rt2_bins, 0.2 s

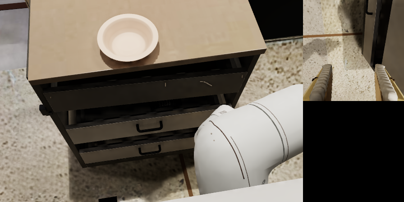R 516 -201 -369, 15 0 -99, 99 1 15, 83. Camera 152 39 690, 48 -8 -88, -16 -99 0

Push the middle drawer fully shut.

1 128 128 128 128 128 128 122
